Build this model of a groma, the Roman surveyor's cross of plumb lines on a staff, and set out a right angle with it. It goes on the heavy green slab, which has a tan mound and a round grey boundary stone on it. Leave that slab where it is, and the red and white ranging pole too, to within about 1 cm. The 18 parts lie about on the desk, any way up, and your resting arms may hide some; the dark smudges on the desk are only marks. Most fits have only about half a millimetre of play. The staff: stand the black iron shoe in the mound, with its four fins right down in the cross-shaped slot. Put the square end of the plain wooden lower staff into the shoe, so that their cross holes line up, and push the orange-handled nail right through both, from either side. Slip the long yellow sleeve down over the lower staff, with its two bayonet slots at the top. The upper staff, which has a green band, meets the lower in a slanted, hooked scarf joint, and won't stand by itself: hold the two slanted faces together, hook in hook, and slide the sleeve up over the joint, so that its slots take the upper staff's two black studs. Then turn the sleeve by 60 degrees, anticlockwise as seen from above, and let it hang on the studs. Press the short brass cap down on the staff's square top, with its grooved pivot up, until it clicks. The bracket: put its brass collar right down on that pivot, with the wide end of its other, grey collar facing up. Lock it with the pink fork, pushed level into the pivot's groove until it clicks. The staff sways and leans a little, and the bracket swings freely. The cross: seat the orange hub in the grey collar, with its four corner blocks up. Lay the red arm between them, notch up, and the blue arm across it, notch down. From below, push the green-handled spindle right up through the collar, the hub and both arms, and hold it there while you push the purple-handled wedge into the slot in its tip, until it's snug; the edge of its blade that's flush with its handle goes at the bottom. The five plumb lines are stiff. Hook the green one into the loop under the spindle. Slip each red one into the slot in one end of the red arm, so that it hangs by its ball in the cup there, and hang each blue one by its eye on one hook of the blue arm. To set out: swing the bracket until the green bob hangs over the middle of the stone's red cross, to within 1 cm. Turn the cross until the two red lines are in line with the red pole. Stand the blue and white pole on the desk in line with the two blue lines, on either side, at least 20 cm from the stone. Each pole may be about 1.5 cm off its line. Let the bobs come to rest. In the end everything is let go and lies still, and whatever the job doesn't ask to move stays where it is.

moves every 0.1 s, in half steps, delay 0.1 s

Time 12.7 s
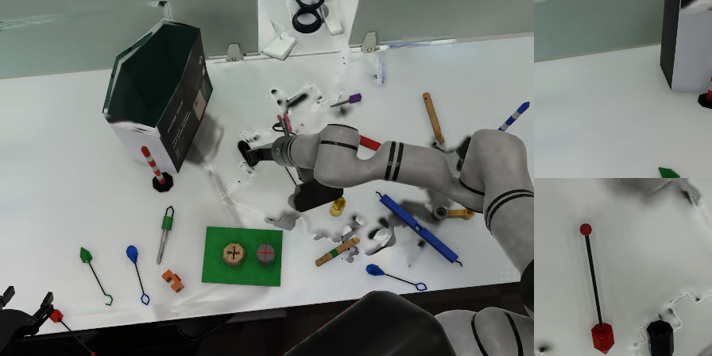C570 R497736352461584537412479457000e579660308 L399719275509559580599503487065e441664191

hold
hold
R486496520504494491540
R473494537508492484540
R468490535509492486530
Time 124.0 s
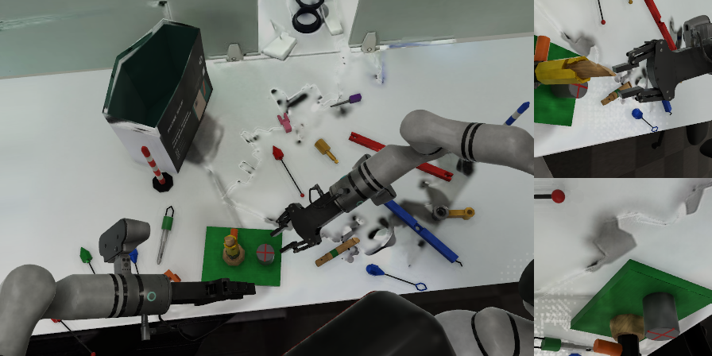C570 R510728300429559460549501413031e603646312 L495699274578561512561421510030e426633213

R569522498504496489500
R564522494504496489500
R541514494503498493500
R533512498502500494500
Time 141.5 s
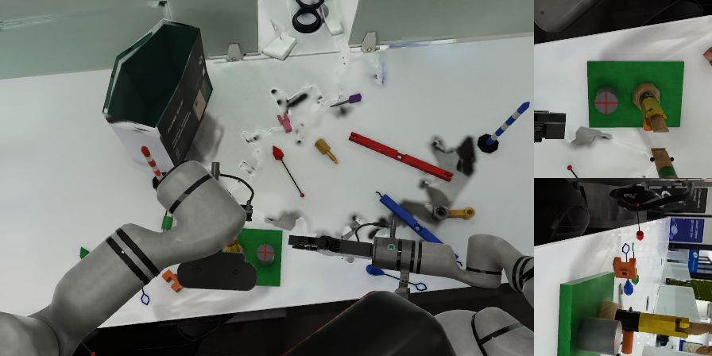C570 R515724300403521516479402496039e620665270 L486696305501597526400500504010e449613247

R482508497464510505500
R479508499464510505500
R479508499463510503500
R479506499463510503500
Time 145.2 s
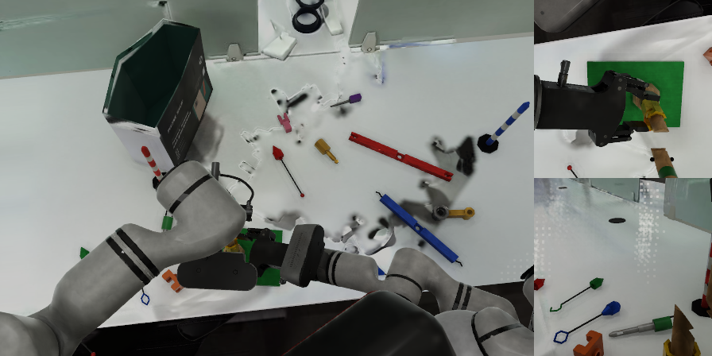C570 R487730299418550527531500595039e602676256 L486696305501597526400500504010e449613247

R484502503e491504518
R483502504e491504518
R489502502504496500500
R494502500500498500495
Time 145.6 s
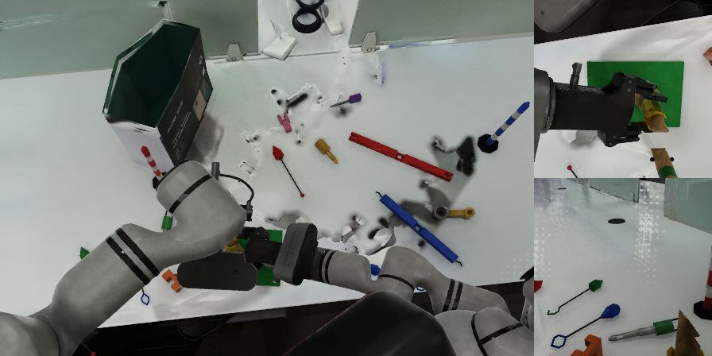C570 R484731299418550527531500595039e600677258 L486696305501597526400500504010e449613247

R496498500500500500495
R498498499500500500494
R498500499500500500494
R498498499500500500494
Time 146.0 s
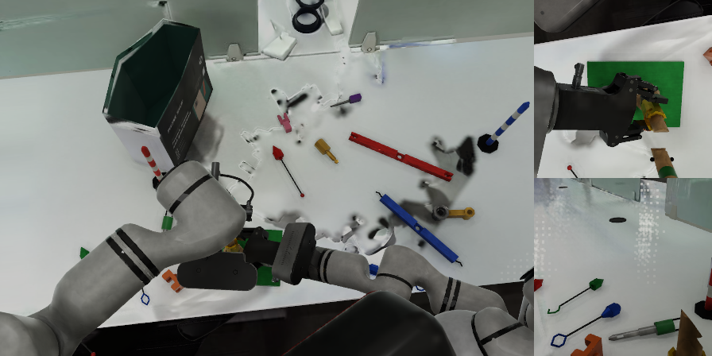C570 R484731300418550527531500595034e600677259 L486696305501597526400500504010e449613247

R498498499500500500494
R498498499500500500494
R498498499500500500494
R498498499499500502494
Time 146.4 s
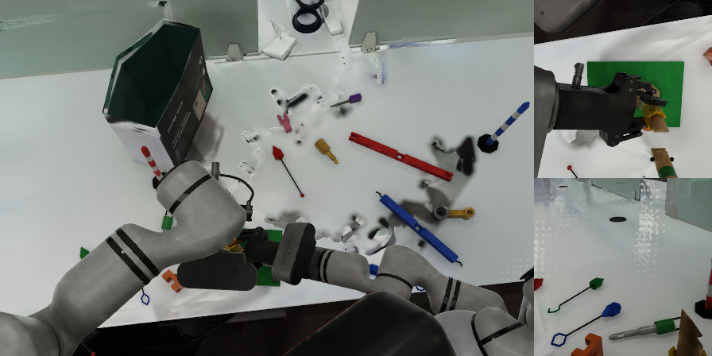C570 R484731300418551527531500595026e600677259 L486696305501597526400500504010e449613247

R498498499499500502494
R498498499502500501495
R498498499502500501495
R498498499500500500507
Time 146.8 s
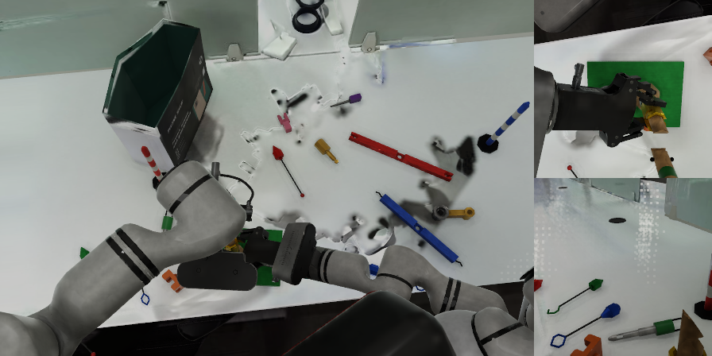C570 R484731300418550527531500595025e600677259 L486696305501597526400500504010e449613247

hold
hold
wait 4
L500502494
L500502489
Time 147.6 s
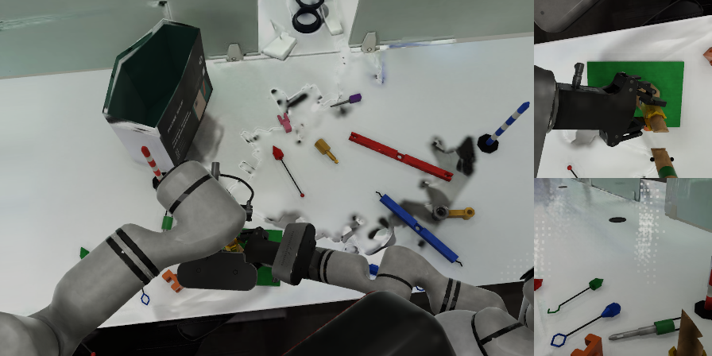C570 R484731300418550527531500595025e600677259 L486696305501597526400500504010e449613247

L499502487501500503490
L499500487
L499500487
L496502488499500502490
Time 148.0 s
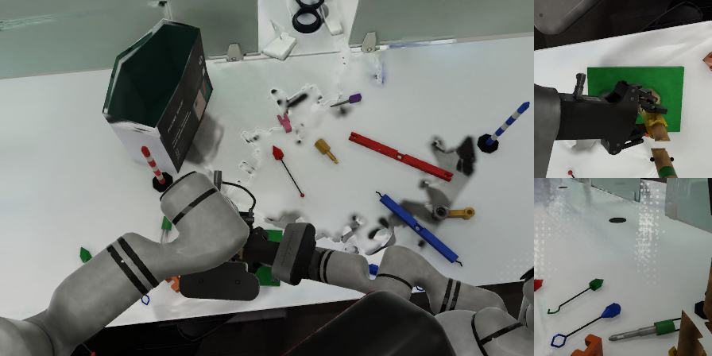C570 R484731300418550527531500595025e600677259 L487696302500596526400499504010e448613246

L497502492
hold
hold
hold
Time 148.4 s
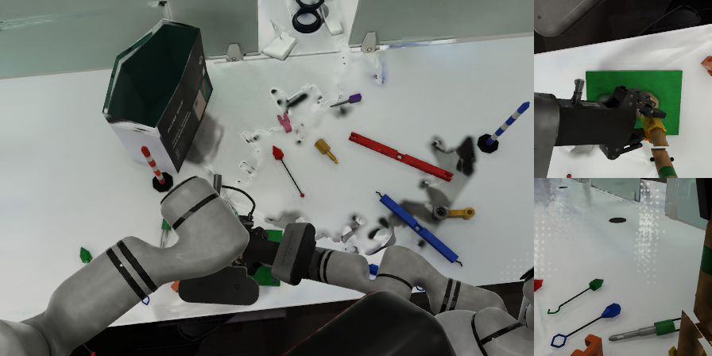C570 R484731300418550527531500595025e600677259 L486697301500597526400499504010e447613246

hold
hold
hold
L496500500
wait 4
L501502496
L502502494
L500500494
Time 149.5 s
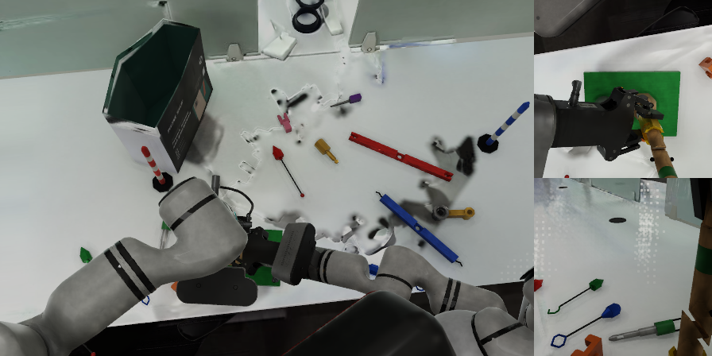C570 R484731300418550527531500595025e600677259 L486697301500597526400498504010e447613245

L500500496
L500500496
L501498496
hold
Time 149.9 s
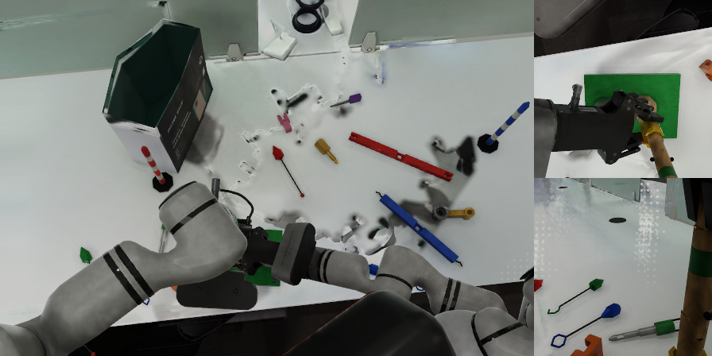C570 R484731300418550527531500595025e600677259 L486697300500597526400498504010e446613245

L501498498
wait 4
L501500498501500498509
hold
hold
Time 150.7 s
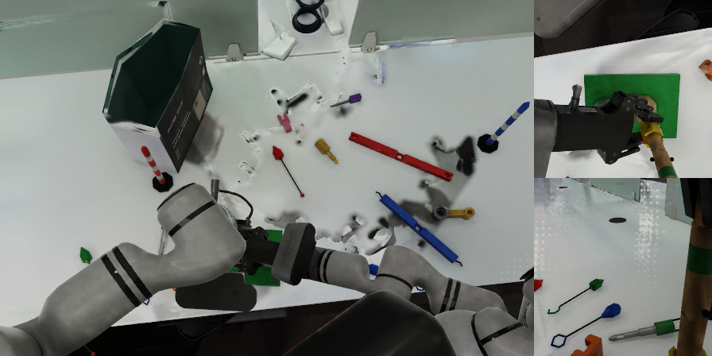C570 R484731300418550527531500595025e600677259 L486696300500596526400499504010e446612245

hold
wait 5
R500494500500504500500
R500488500500510500500
R500488500500504500500
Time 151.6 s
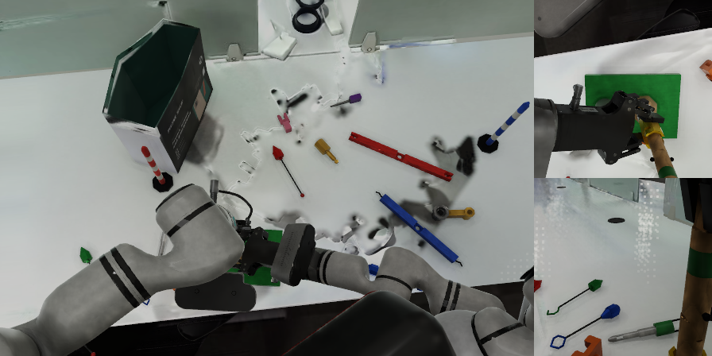C570 R484730299418550528533500594025e600677258 L486697299500596526400499504011e445613244

R500492500500496500500
R500494500500490500500
R500494500500488500500e521494557
R502492501500490500500
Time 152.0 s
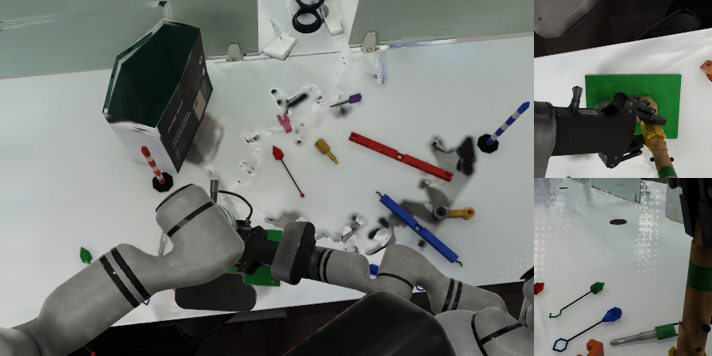C570 R484729299418551526530501595025e600677259 L486697300500596526400499504011e445613244

R500490500503490499500
R501494498503496499500
R500492500502502501500
R500490500499506502500
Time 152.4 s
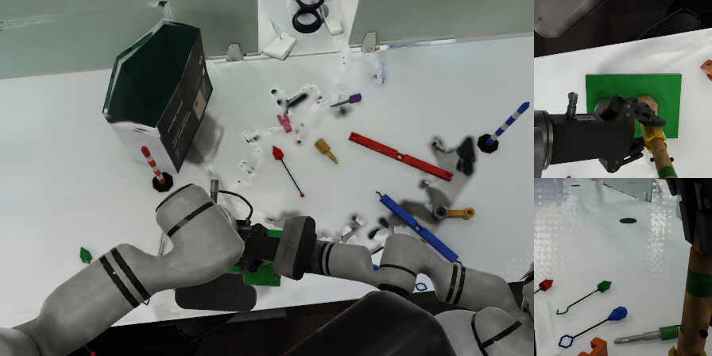C570 R484728299417551523526500597025e602676265 L486697299500596526400499504011e445613244

R498490499499506502500
R497488501501506503500e497502486
R497486501501506503500e497502486
R496488500
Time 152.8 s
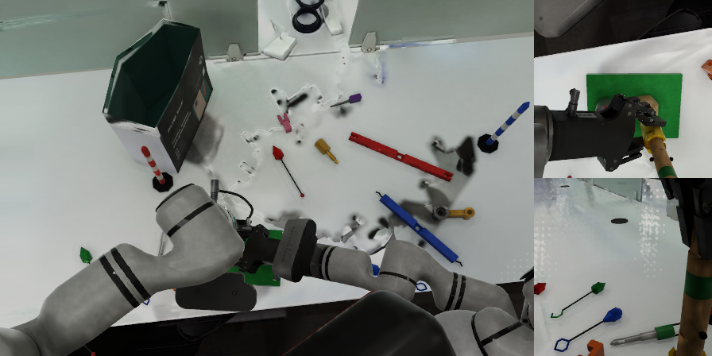C570 R484727299418551526530501595025e602677261 L486696300501596526400499504011e445613244

R496490500
R496492499
R498494499
R498494499
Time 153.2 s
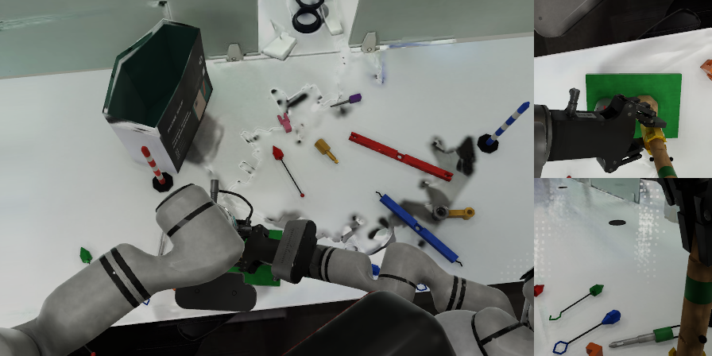C570 R484726299418551527531500595025e601677260 L486696300500596526400499504011e445613244

R498494499
R497494501
R497496501
R498496499
R498496499
R498496499
R498496499
R498496499
R498496499
R498496499
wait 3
L500500500500502500514
hold
hold
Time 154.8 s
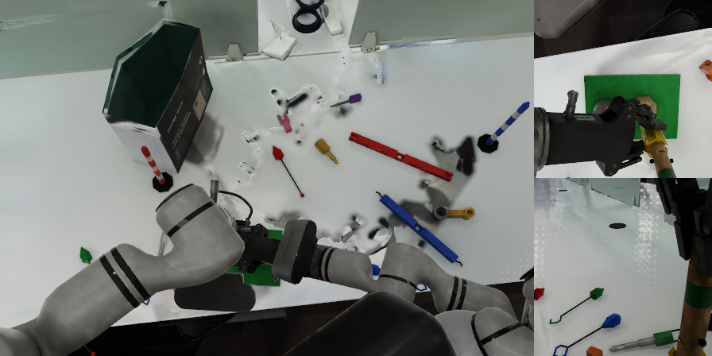C570 R484725299418550527531500595025e601677260 L486697299500596526400499505018e445613244

L502498501500500500493
L502498501500500500491
L504498501501500498494
L503498503
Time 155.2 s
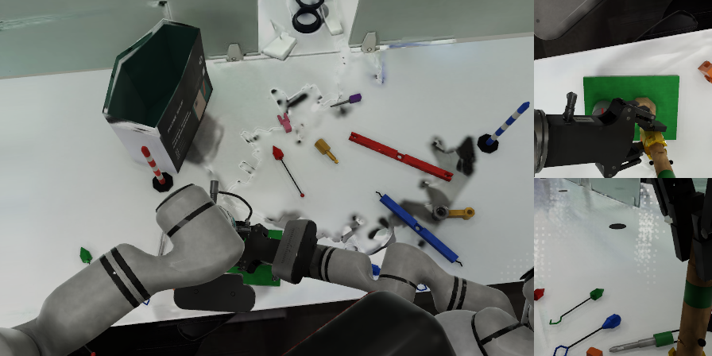C570 R484725300418550527531500595025e601677260 L485697299500597526400499505016e445613244

hold
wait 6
R500494500
R500486500499502497500
R499480502
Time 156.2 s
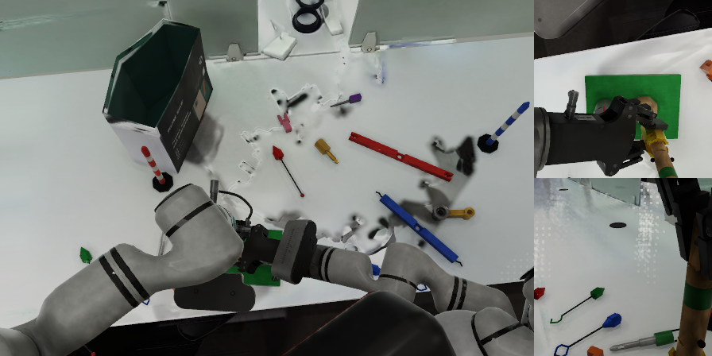C570 R484725299418551527531499595025e601677260 L486697299501597526400499505015e445613244

R499480502
R501482503
R501482503
R499484502
